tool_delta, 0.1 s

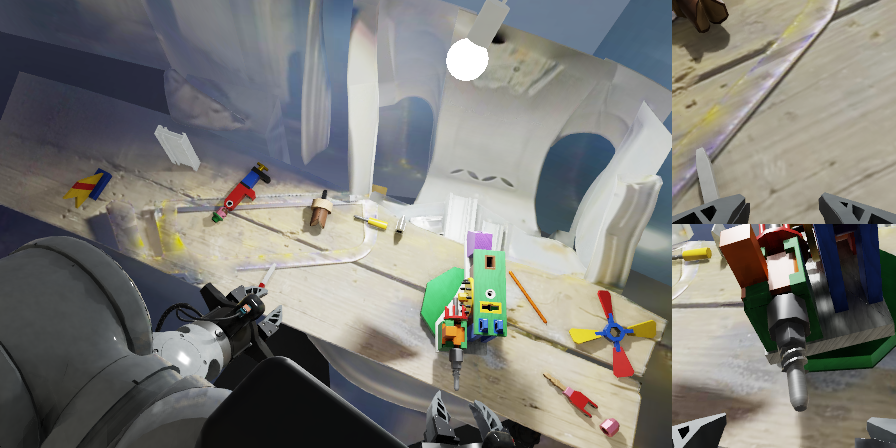R 174 865 26, -4 60 80, 95 27 -15, 54. L -107 909 186, 42 74 52, 66 14 -73, 27. Camera 972, 0 94 33, 100 0 0

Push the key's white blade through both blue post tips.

R500498528492511478500 L450489492509504470499
